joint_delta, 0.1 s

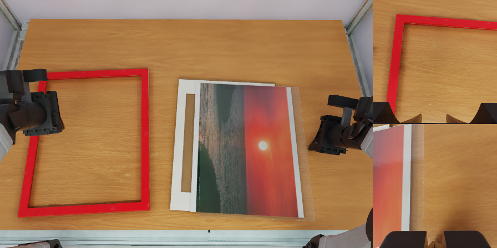R joints -21 97 53 -26 -21 -12, 305 -370 14, 42 22 -88, -5 -96 -26, 0. L joints 8 84 61 -37 5 1, 326 336 108, 51 -2 -86, 8 -99 7, 37. Camera 18 5 843, 40 -1 -92, 0 -100 2

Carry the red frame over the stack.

L566512499514533574504
